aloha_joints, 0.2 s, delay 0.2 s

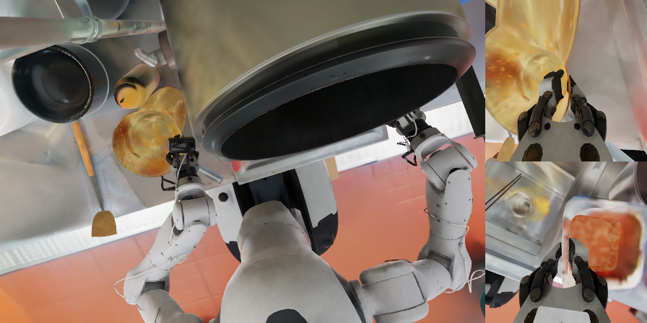R joints -122 -49 128 -121 -43 -30 55, 331 -421 102, 60 19 -78, 46 -88 14, 13. L joints 78 -57 -50 -124 87 25 -77, 382 178 66, 62 6 -78, -29 -91 -30, 5. Camera 636 -83 1059, -35 10 -93, -30 -95 1
[1.362, -0.989, -0.879, -2.162, 1.517, 0.442, -1.340, 0.04, -2.123, -0.848, 2.230, -2.117, -0.759, -0.529, 0.961, 0.10]

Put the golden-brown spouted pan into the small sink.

[1.342, -0.989, -0.830, -2.262, 1.555, 0.404, -1.424, 0.00, -2.123, -0.848, 2.230, -2.117, -0.759, -0.529, 0.961, 0.00]
